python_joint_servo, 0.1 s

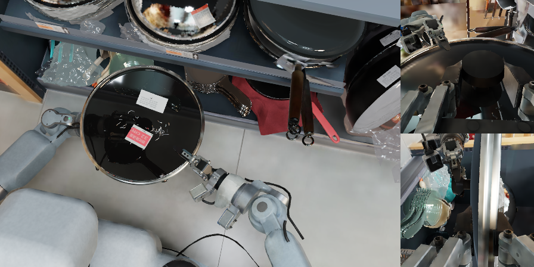R joints -149 14 82 130 -42 30 20, 311 -117 358, 41 89 -19, 6 18 98, 14. L joints 58 -56 -2 -91 131 20 -66, 359 -16 307, 7 -95 32, 100 8 2, 39. Camera 90 -231 1524, 23 5 -97, 22 -98 0
right.servo_j([-2.598, 0.240, 1.425, 2.265, -0.735, 0.515, 0.342])
right.gripper.move(0.014)
left.servo_j([1.020, -0.969, -0.034, -1.591, 2.286, 0.357, -1.148])
left.gripper.move(0.039)

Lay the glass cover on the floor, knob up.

right.servo_j([-2.600, 0.245, 1.429, 2.274, -0.703, 0.519, 0.315])
right.gripper.move(0.000)
left.servo_j([1.025, -0.963, -0.034, -1.598, 2.278, 0.333, -1.146])
left.gripper.move(0.000)
